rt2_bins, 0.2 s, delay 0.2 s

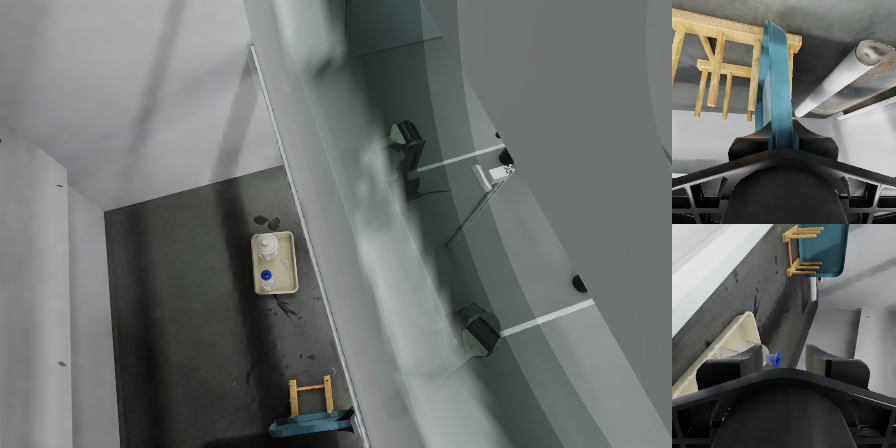R 440 -132 190, 59 70 -40, 21 34 92, 42. L 542 430 132, 84 -1 -54, -2 100 -5, 14. Camera 522 328 1325, -13 -37 -92, -94 33 0

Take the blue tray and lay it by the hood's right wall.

0 128 128 128 128 127 128 131 128 128 149 128 128 128 255
